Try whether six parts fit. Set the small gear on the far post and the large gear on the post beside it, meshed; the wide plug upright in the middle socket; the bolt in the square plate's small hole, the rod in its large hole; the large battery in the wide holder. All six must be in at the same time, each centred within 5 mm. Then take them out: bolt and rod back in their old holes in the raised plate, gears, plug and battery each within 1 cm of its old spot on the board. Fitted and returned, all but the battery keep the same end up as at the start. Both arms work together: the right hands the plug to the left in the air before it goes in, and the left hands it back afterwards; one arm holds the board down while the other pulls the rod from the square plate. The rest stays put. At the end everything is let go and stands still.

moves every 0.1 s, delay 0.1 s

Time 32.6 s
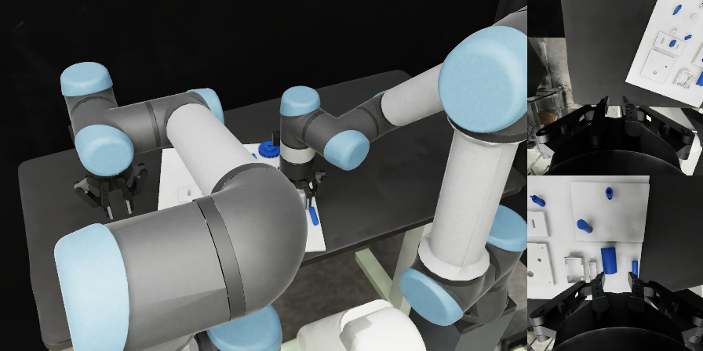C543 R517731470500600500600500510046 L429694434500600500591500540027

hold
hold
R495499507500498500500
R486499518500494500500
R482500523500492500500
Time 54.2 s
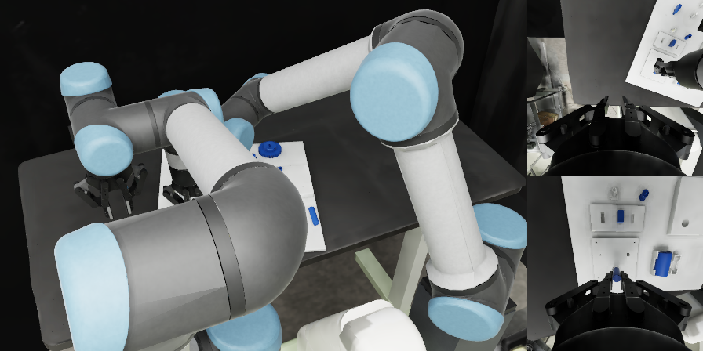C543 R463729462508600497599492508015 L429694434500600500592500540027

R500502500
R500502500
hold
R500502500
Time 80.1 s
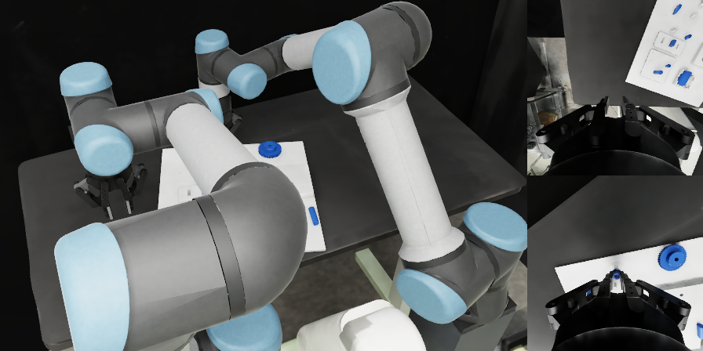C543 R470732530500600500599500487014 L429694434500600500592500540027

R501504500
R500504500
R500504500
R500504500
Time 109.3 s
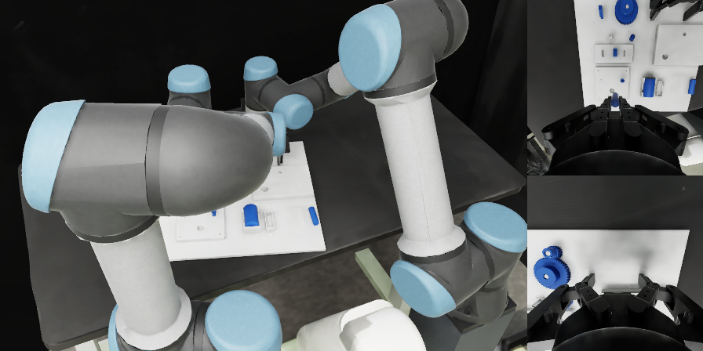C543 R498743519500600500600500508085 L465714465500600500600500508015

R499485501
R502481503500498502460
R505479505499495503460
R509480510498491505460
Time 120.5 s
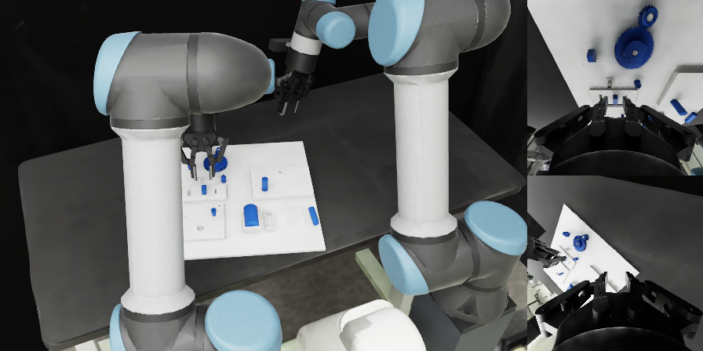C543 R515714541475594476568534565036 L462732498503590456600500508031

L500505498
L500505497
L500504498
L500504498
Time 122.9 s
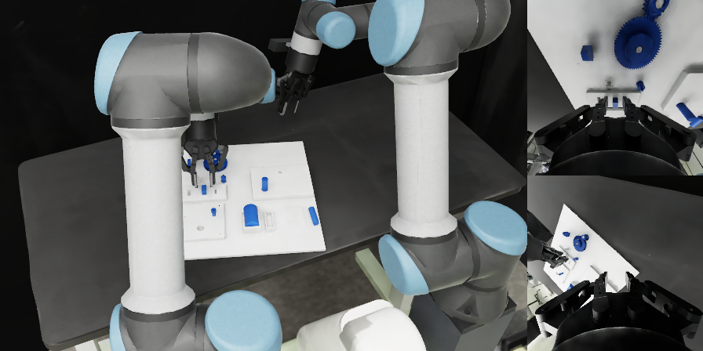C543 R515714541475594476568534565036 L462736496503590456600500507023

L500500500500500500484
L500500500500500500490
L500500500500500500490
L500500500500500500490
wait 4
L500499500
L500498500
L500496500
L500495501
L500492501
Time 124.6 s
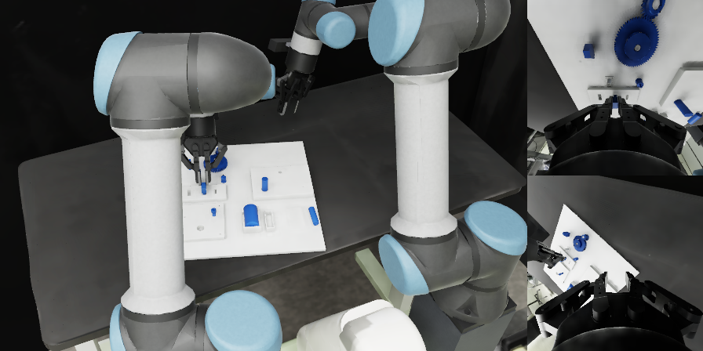C543 R515714541475594476568534565036 L462733496503590456600500507010

L507477503501491500490
L513478505501484500490
L516479508501481500490
L511486507501486500490
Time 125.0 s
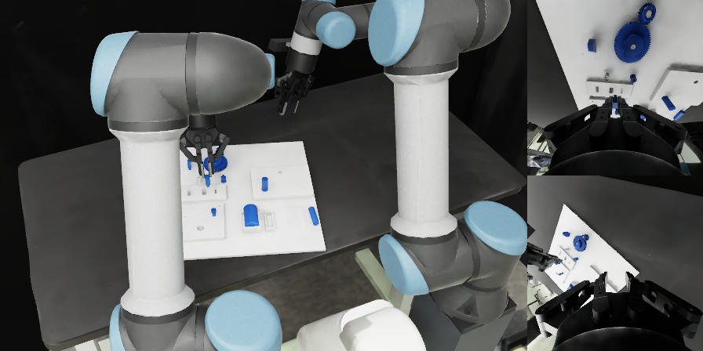C543 R515714541475594476568534565036 L466727497509590456598500520010

L504491504501494500490
L499496501
L499496501
L499496501
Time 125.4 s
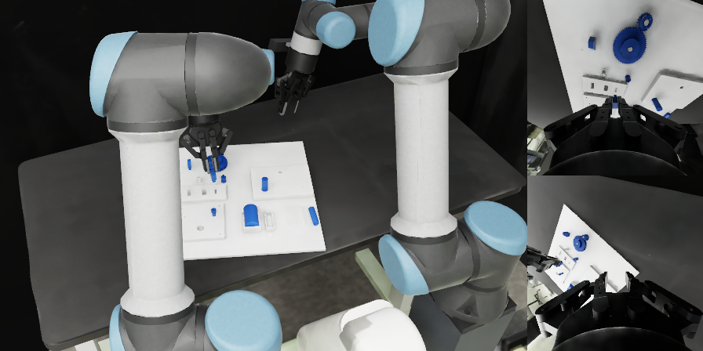C543 R515714541475594476568534565036 L468725498512590458596500529010

L499497501
hold
hold
hold
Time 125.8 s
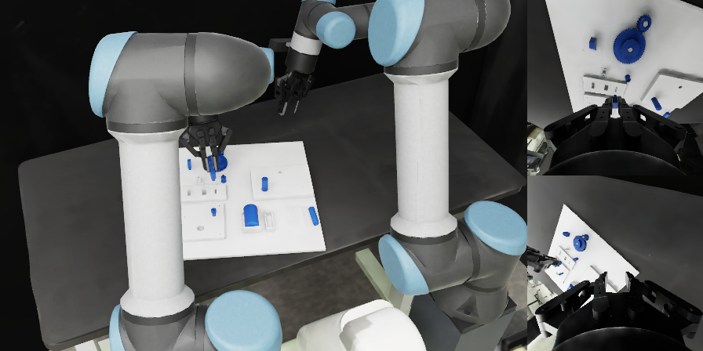C543 R515714541475594476568534565036 L468724498513590458596500529010

hold
L500500501500499500490
L501500501500496501490
L502501502501491502490
L504501502502487502490
L505501503503483503490
L506500503504479503490
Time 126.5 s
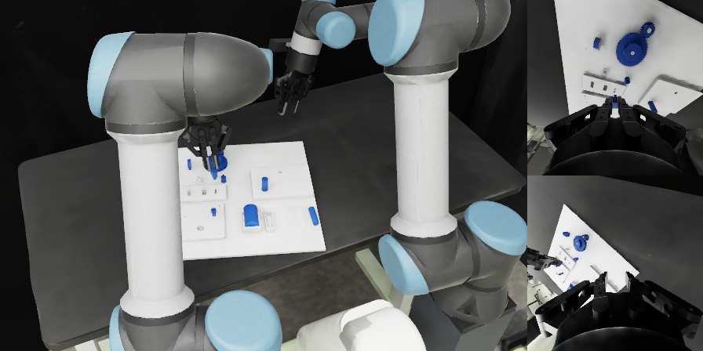C543 R515714541475594476568534565036 L468724499515591461592502540010

L507500504504475503490
L508499504504473502490
L508498505503471502490
L508497504503470501490
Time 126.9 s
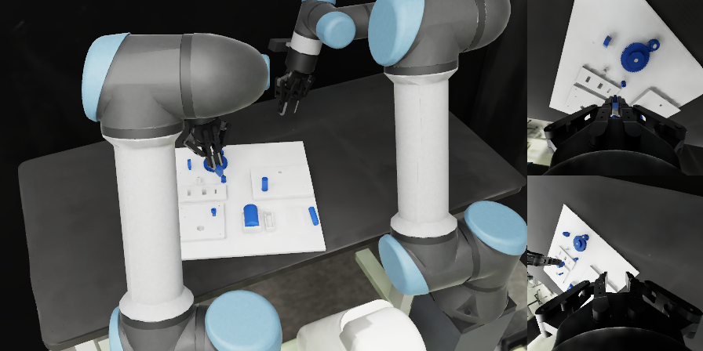C543 R515714541475594476568534565036 L471723501522593472575502566010

L508496504502469500490
L509495504502469499490
L508493504501469498490
L508493503501469497490
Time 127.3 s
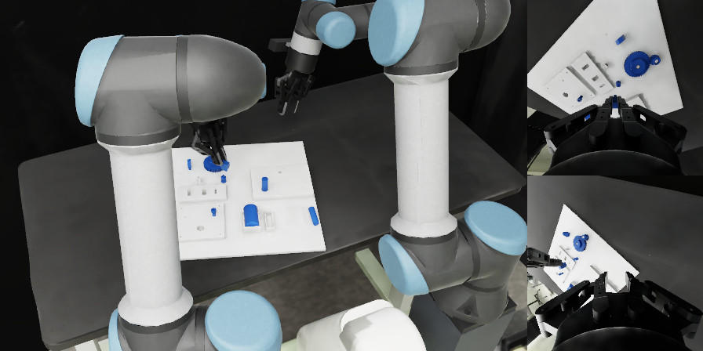C543 R515714541475594476568534565036 L474721502530594485545500589010

L507492502500471496490
L508492501500473496490
L507492501499475495490
L506493500499478495490
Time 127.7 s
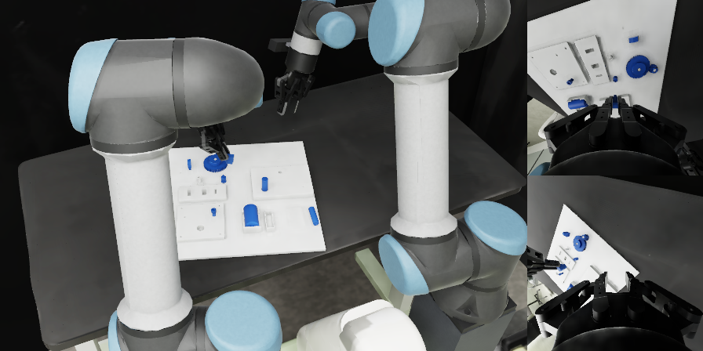C543 R515714541475594476568534565036 L476718504537593498510498599010

L505494500499481495490
L504494499499485496490
L503496499499489497490
L502498499499493498490
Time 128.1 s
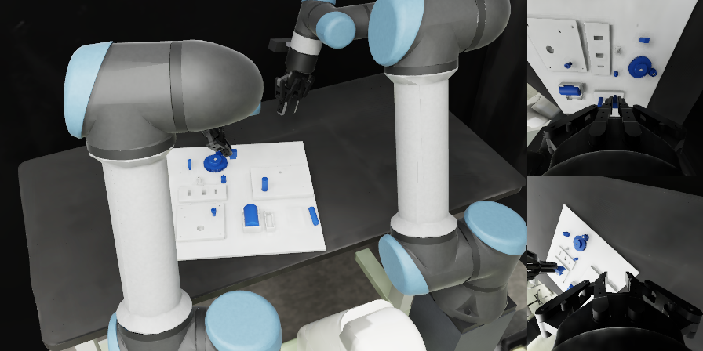C543 R515714541475594476568534565036 L478715504542591506487499599010

L502500499499497499490
hold
hold
hold
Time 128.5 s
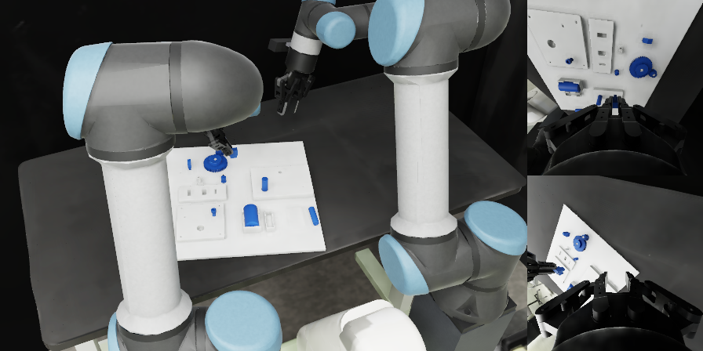C543 R515714541475594476568534565036 L478715504542590507483500599010

hold
R497500498501498501500
R490500491504493503500
R481500482508485506500
R472500471512477509500
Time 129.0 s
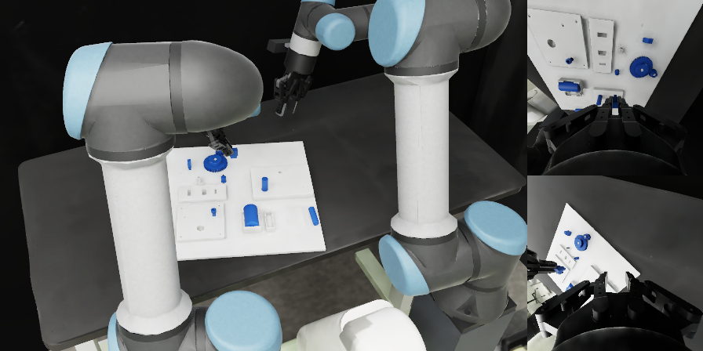C543 R513714539474594478564534569036 L478715504543590507483500599010

R466500463515471512500
R463499455517468513500
R463497451518466513500
R466496449518467513500
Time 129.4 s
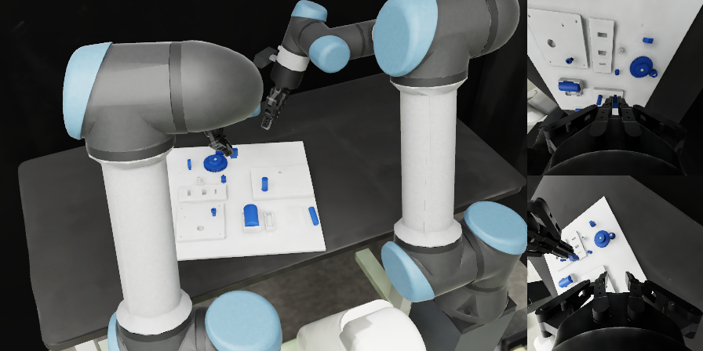C543 R501714526468593485531525592036 L478715504543590507483500599010

R470496451518468512500
R475496455516473511500
R481497463513478508500
R489498476508486505500
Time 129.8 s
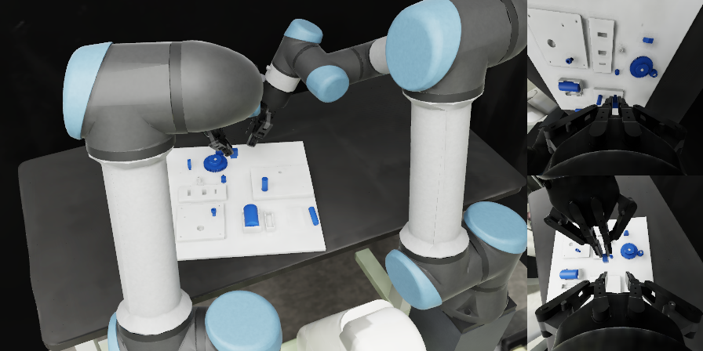C543 R491713509459591491492506599036 L478715504543590507483501599010

R495499489504494502500
R498499497
R499500498
hold
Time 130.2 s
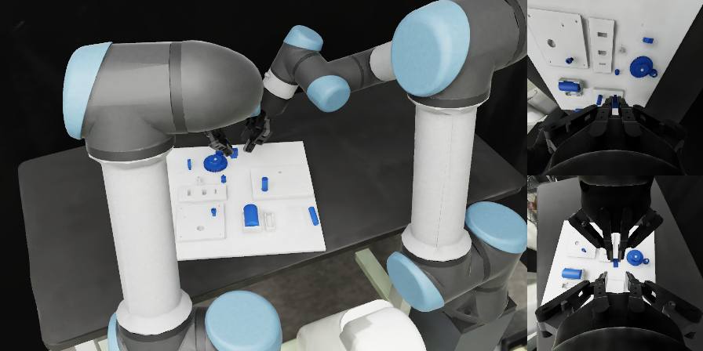C543 R489712505457590493484500599036 L478715504543590507483501599010

hold
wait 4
R498502500
R496504499
R495505499
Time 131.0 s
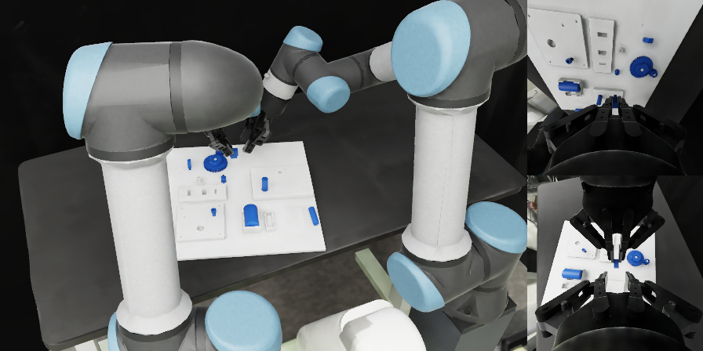C543 R489712505456590493483500599036 L478715504543590507483501599010

R496505499
R497505500
R497505500
R497505500
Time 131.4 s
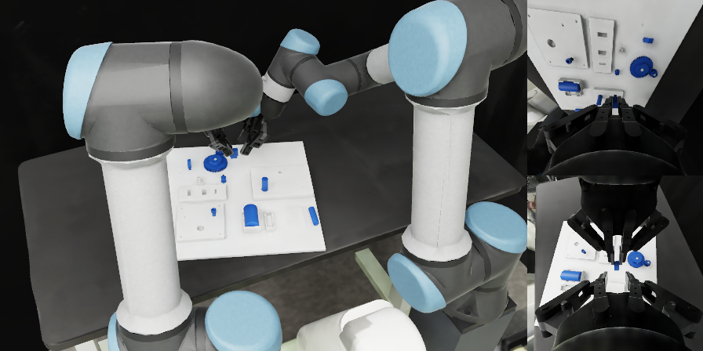C543 R487714505456590493483500599036 L478715504543590507483501599010

R497505500
R497505500
R497504500
R498504500
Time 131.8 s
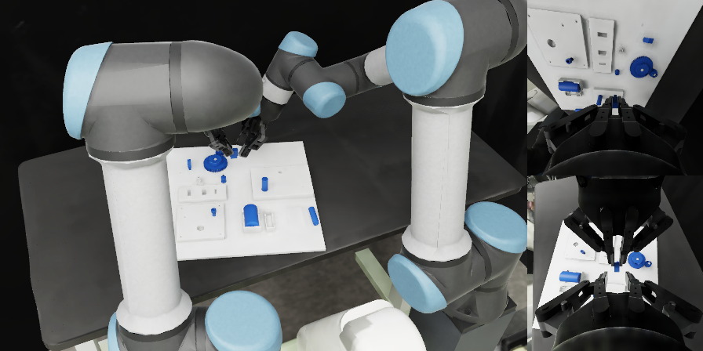C543 R486715504456590493483500599036 L478715504543590507483501599010

R498503501
R498503501
R498503501
R498504500
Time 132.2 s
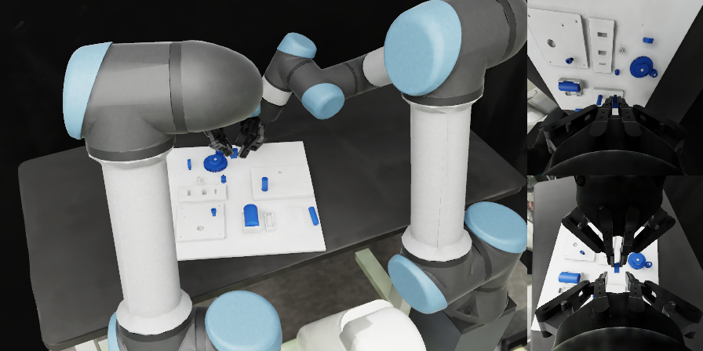C543 R486716504456590493483500599036 L478715504543590507483501599010

R498504500
R498504500
R498504500
R498504500
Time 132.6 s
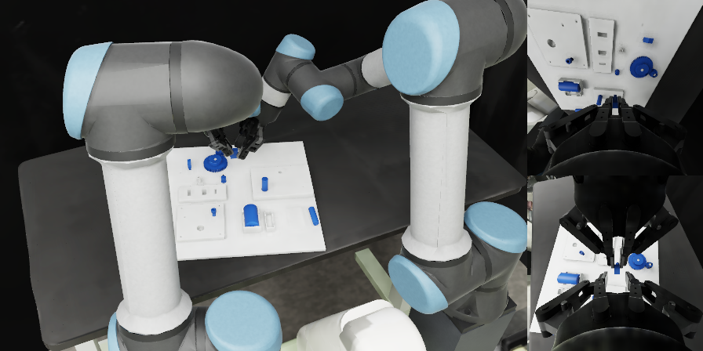C543 R485716504456590493483500599036 L478715504543590507483501599010

R498503500
R499502501
R499502501
R500502501
hold
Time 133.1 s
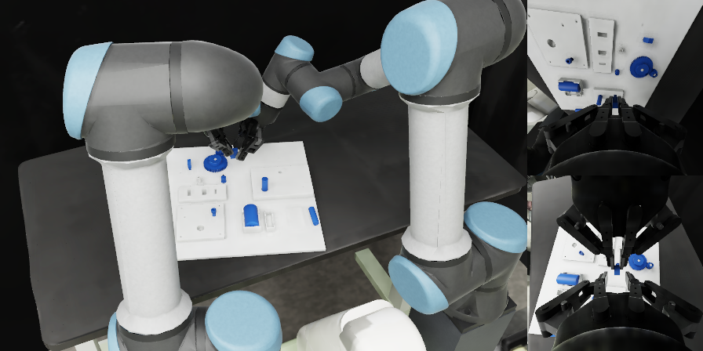C543 R485717504457590493483500599036 L478715504543590507483501599010

hold
hold
R500500501500500500464
R500500501500500500464
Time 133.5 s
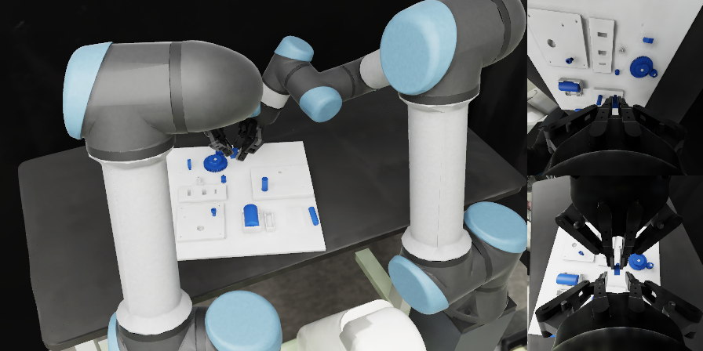C543 R485717504457590493483500599035 L478715504543590507483501599010

R500500500500500500465
R500500500500500500479
R500500500500500500490
R500500500500500500490
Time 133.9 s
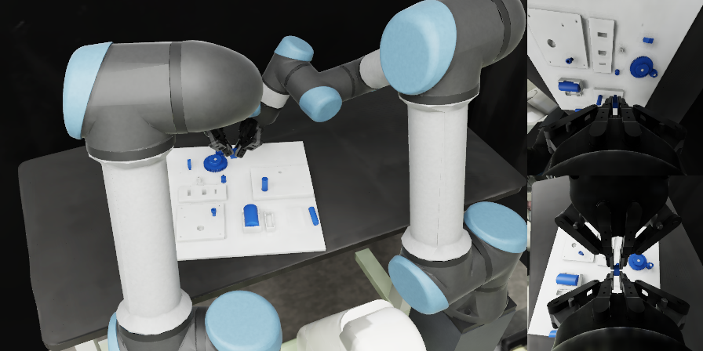C543 R484717504457590493483500599010 L478715504543590507483501599010

R500500500500500500490 L500500500501500500525
L500500500501500500525
L499499500500500500525
L498497500500500500517
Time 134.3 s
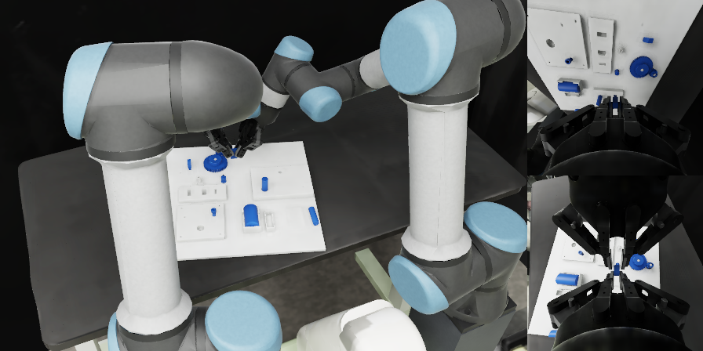C543 R484718504457590493483500599010 L478715504543590507483500599025

L496495500500500500506
L495494500
L493491501
L491488501
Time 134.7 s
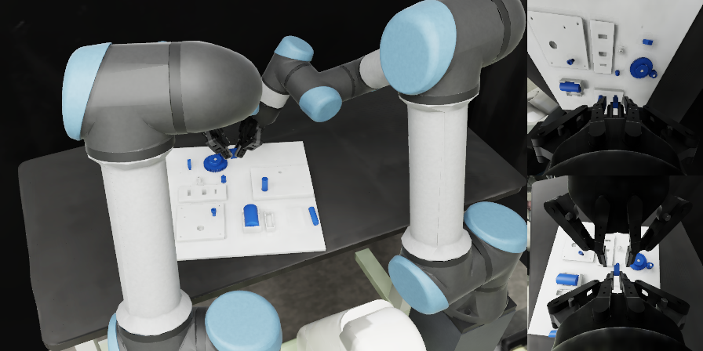C543 R484718504457590493483500599010 L477714503543590507483501599036

L488484500
L486481499
L488478495501501500540
L491477492501503501540
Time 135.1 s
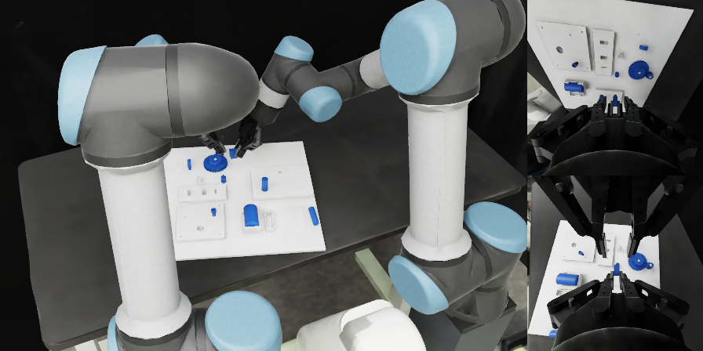C543 R484718504457590493483500599010 L473710503543590506483501599036

L492479487502505502540
L490481486502506503537
L492488490502503502526
L496493496501501501514
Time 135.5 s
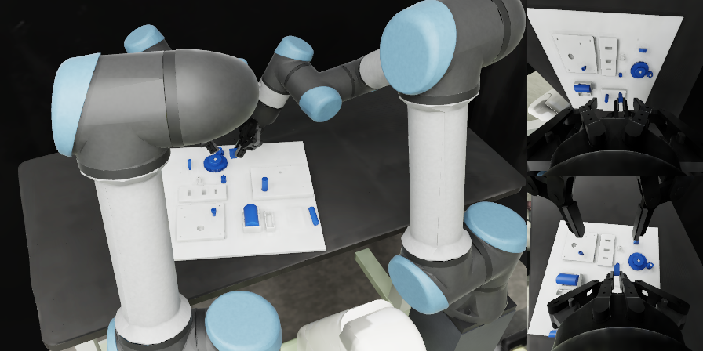C543 R484718504457590493483500599011 L470703499541591505489500599077

L498497500
L499497500
L499498501
L499498501
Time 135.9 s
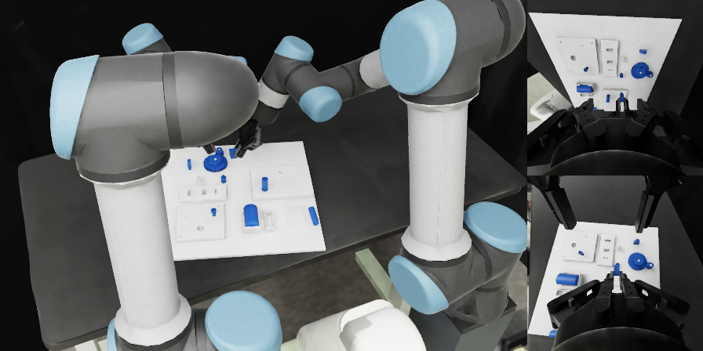C543 R484718504457590493483500599011 L470703498541591505489499599085

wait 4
L498499498501501501500
L492497493502503502500
L485495484503507504500
L476493474504510506500
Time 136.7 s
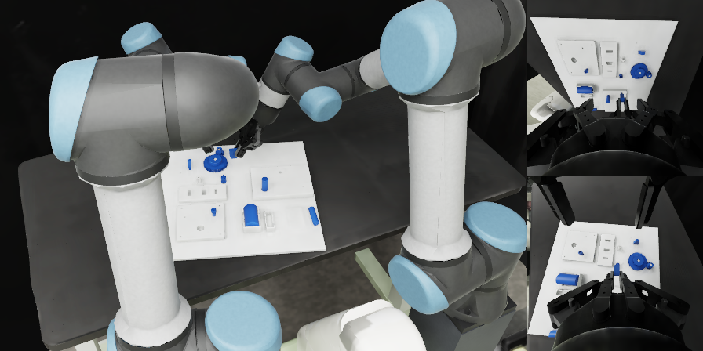C543 R484718504457590493483500599011 L468702497540592506492497600085

L471492465505514508500
L466492458506516510500
L463492452506519511500
L461492446506521512500
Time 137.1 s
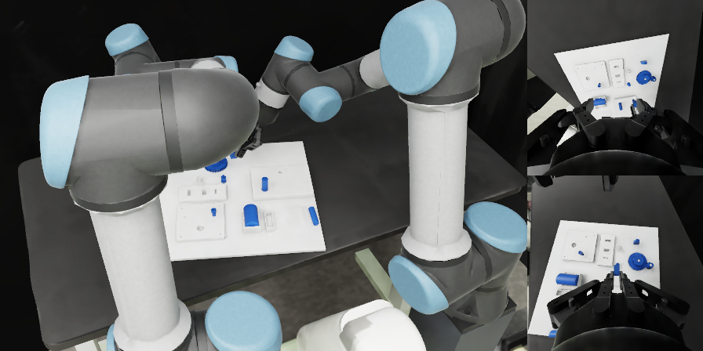C543 R484718504457590493483500599011 L457698484531595506510490599085

L461492442504523512500
L463493439503523512500
L465494439502523512500
L468496439501522511500
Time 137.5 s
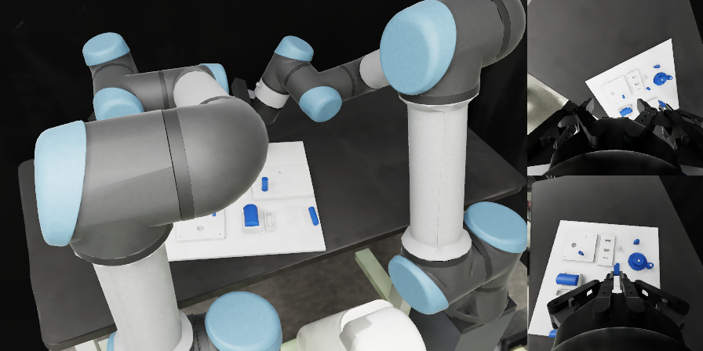C543 R484717504457590493483500599011 L443695464518598505539488591085

L472498441499521511500
L476499445498520509500
L481500452498518508500
L485500460498515506500
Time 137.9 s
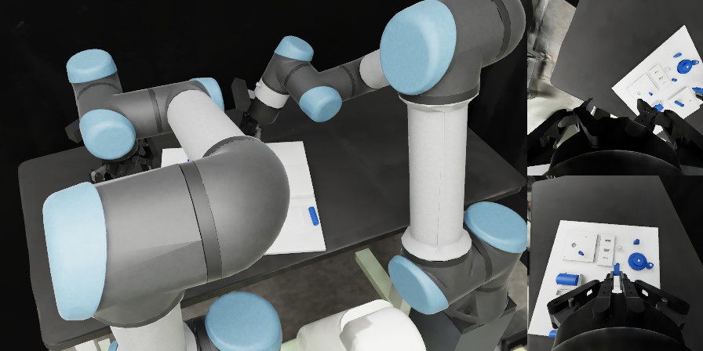C543 R484717504457590493483500599011 L433694444506600502562495578085

L489501469498511505500
L493502480498506503500
L498502491499503501500
L500502497
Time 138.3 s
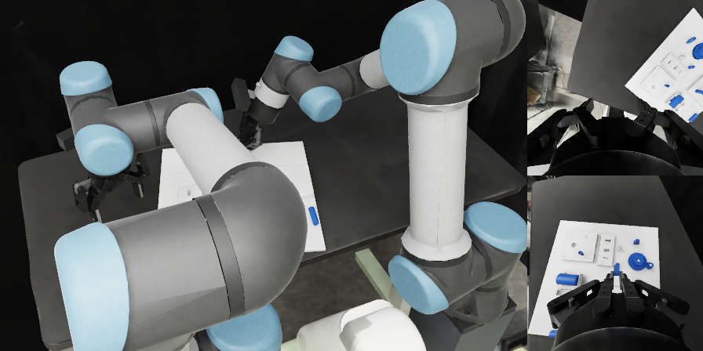C543 R484717504457590493483500599011 L429693434500600500572500569085

L501502498
L500502498
L501502499
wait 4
R504493502500504500490
R507486503500508500490
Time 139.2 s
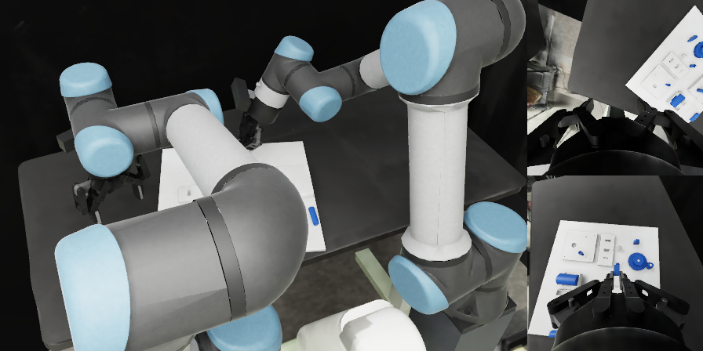C543 R485717504457590493484500599011 L429694434500600500572500569085

R513482506500515500490
R515484507500519500490
R512491506499514500490
R505497502499507499490
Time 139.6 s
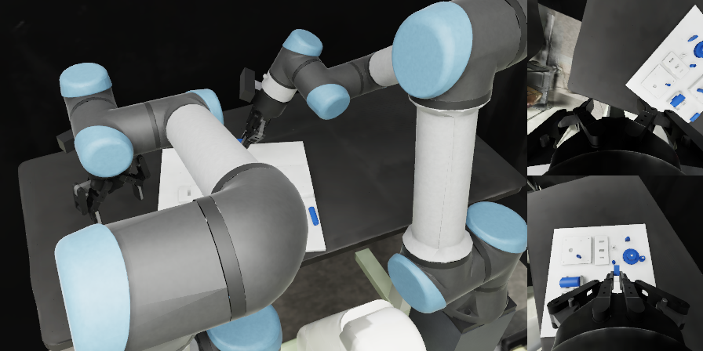C543 R489711506456590500501500600011 L429694434500600500572500569085

hold
hold
hold
hold
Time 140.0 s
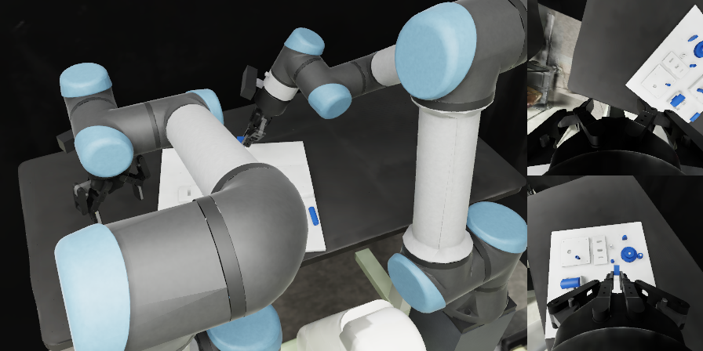C543 R489711507456590501505501600011 L429694434500600500572500569085

R501502501
R503505502500504499490
R507510505499509498490
R510516507499515497490
R514520510498519496490
R516523511498523495490
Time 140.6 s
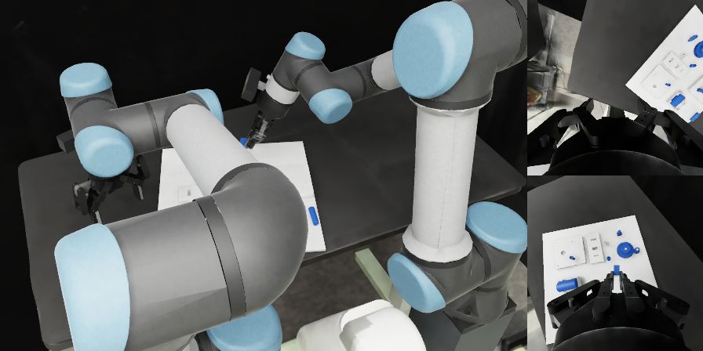C543 R492714509459591506517501598011 L429694434500600500572500569085

R519525512498527495490
R522526512499530496490
R524526512500531497490
R525524512501532498490
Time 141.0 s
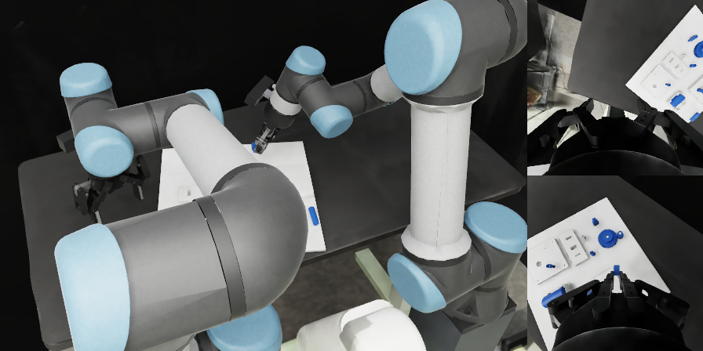C543 R499723513468593517549501587011 L429694434500600500572500569085

R525523512501533498490
R526520510502533500490
R525518508503531501490
R525516507503529502490
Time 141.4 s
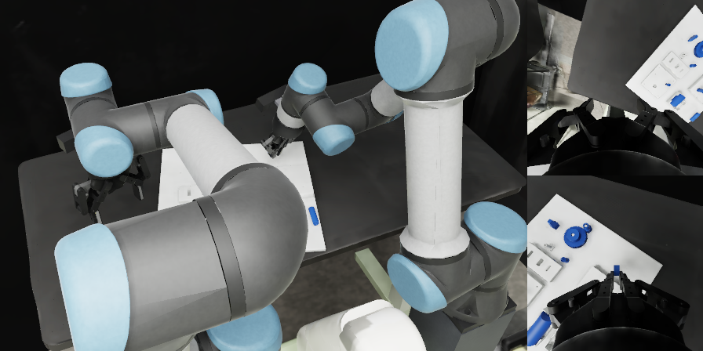C543 R508730518479593530580499560011 L429694434500600500572500569085

R523514507503527502490
R520511505503524502490
R517508503503520502490
R513506502503515502490
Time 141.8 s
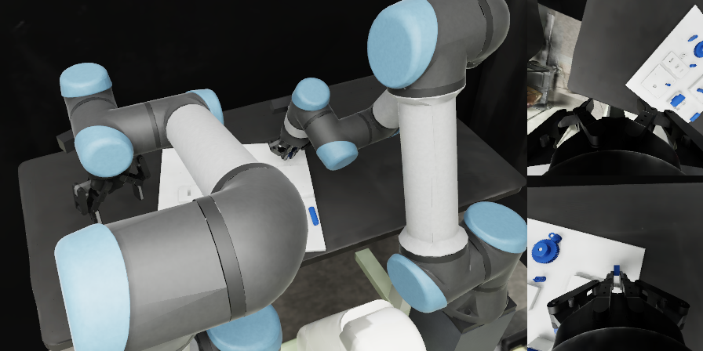C543 R516734520488591540595499531011 L429694434500600500572500569085

R508504500502509501490
R504503500501504500490
R501502499
R500502499
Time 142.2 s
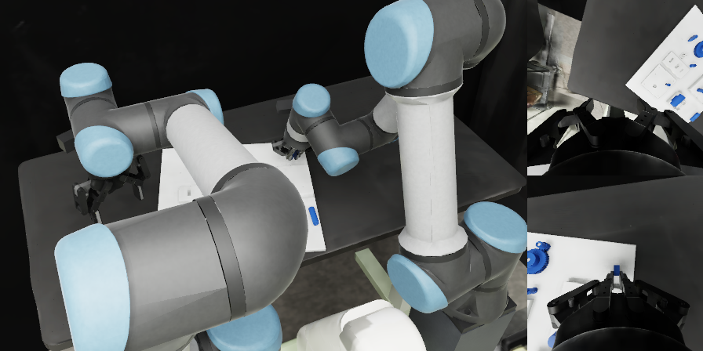C543 R519735521491590543598500520011 L429694434500600500572500569085

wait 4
R500501499
R500502499
R500503499
R500502500
R500502500
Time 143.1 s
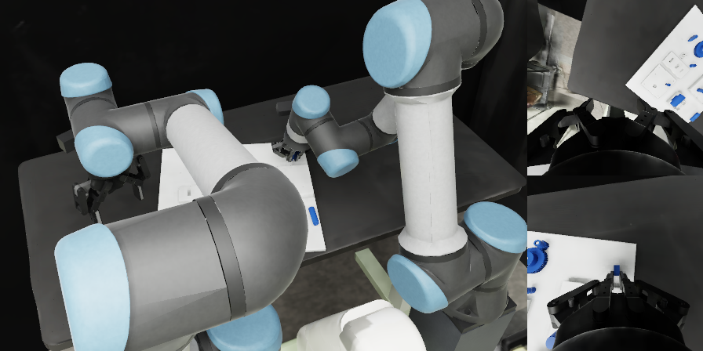C543 R519736520491590543598500520011 L429694434500600500572500569085

R500502500
hold
hold
R500501500
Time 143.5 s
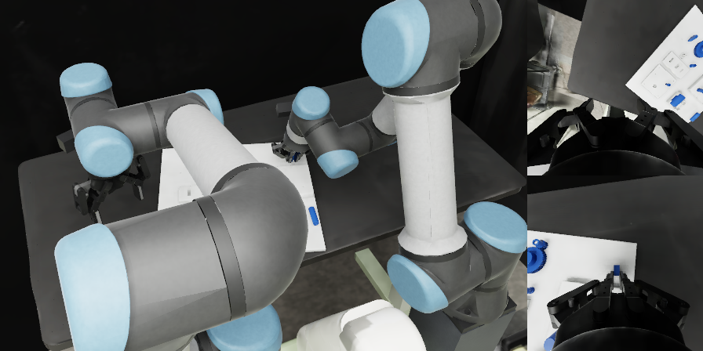C543 R519737520491590543598500520011 L429694434500600500572500569085

hold
hold
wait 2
R500500500500500500517
R500500500500500500517
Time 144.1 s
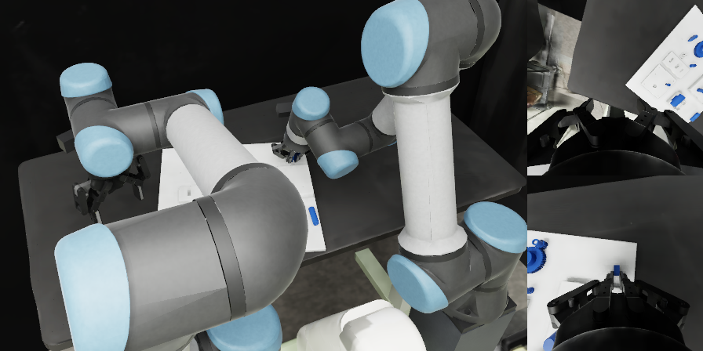C543 R519737520491590543598500520011 L429694434500600500572500569085

R500500500500500500517
R500500500500500500509
hold
hold
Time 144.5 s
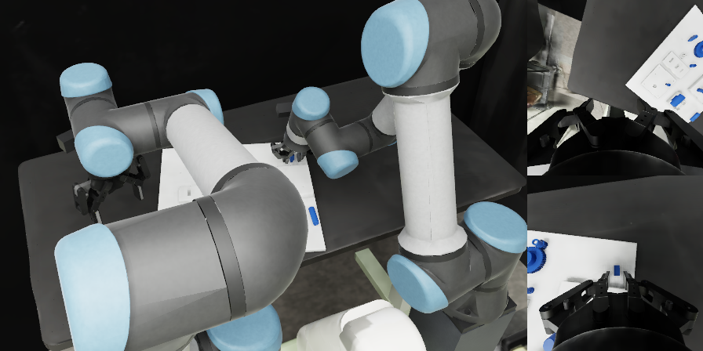C543 R519737520491590543598500520027 L429694434500600500572500569085

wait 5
R500499500
R500498500
R499496501
R499495501
R499492502
R499489501
R499485502
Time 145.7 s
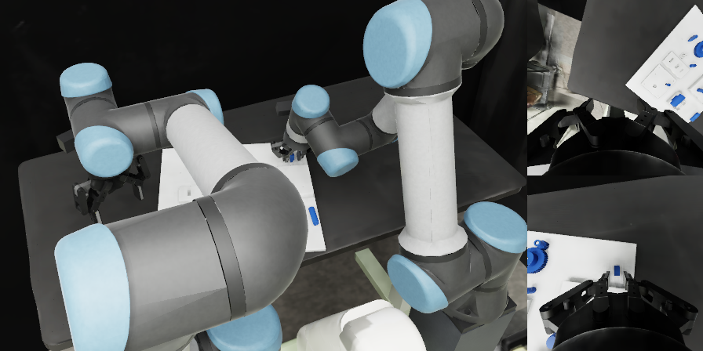C543 R518736520491590543598500520027 L429694434500600500572500569085

R499482502
R496480501499501500519
R493478500498501500519
R487479500497502500519
